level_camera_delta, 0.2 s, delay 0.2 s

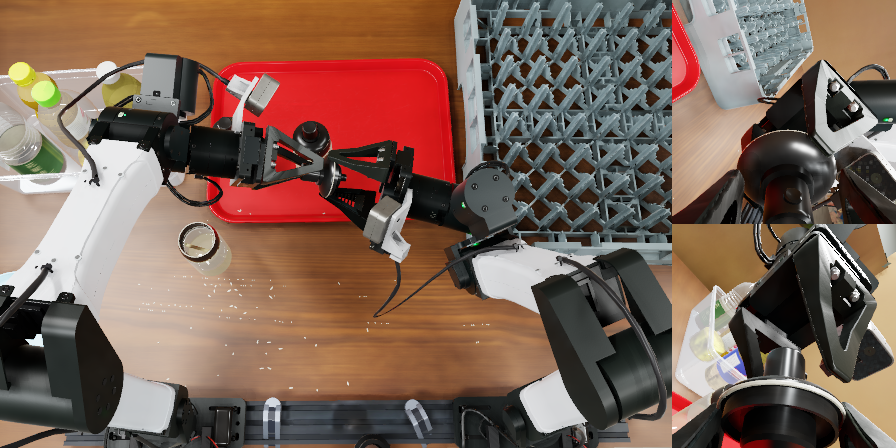R -14 660 280, -97 -10 23, 21 -83 51, 55. L -46 646 288, 95 31 -1, 30 -92 -26, 49. Camera 889, -2 95 31, 100 2 0

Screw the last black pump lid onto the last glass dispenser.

R500500500500500500459 L498502493498499501499
